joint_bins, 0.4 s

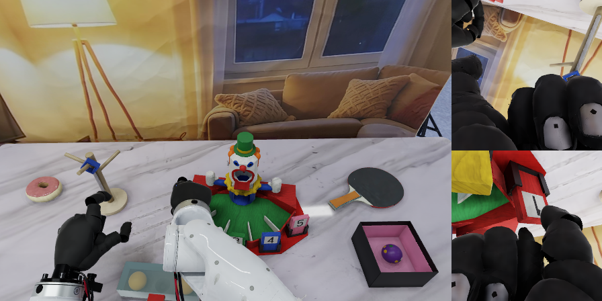R joints -68 -95 39 -70 -59 43 6, 521 108 87, 27 42 -86, -87 50 -3, 24, tips -55 -112 190, -44 -145 199, -50 -116 104, -25 -109 113, -14 -106 107. L joints 118 -68 -86 -105 52 -1 31, 427 233 175, 75 -59 -31, 66 63 40, 56, tips -35 104 213, -20 166 217, -23 116 122, -2 109 119, 11 106 111. Camera 82 -8 695, 72 1 -69, 0 -100 -1

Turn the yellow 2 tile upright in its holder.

139 171 105 66 93 128 227 77 128 128 128 128 128 128 128 128 128 128 128 128 128 128 128 128 128 128 128 128 128 128 160 128 128 128 128 128 128 128 128 128 128 128 128 128 128 128
